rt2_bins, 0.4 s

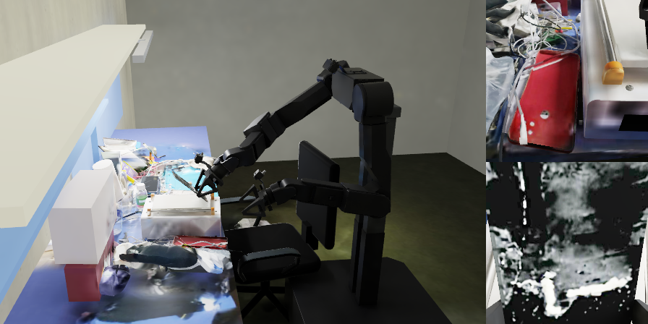R 603 107 150, 73 5 -68, 7 -100 1, 72. L 448 229 135, 94 0 -35, -1 -100 -2, 99. Camera 614 1724 848, -10 -93 -34, -99 11 0

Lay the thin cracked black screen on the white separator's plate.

0 131 128 119 128 128 128 83 128 128 128 128 128 128 2
